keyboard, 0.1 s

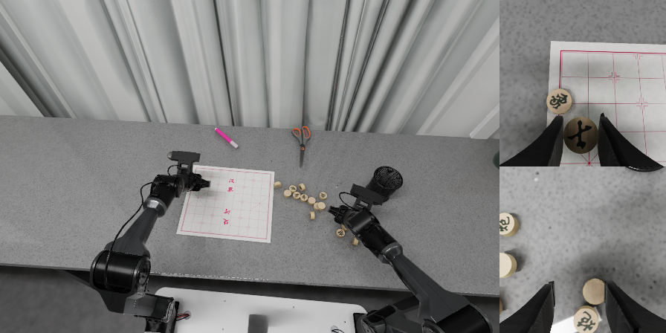R 310 835 380, 13 87 47, 90 10 -43, 38. L -185 838 517, 10 82 56, 99 -2 -13, 25. Camera 905, 0 82 57, 100 0 0

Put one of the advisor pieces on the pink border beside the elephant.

R> f1 x1 L> a3 f1 s1 q1 x7
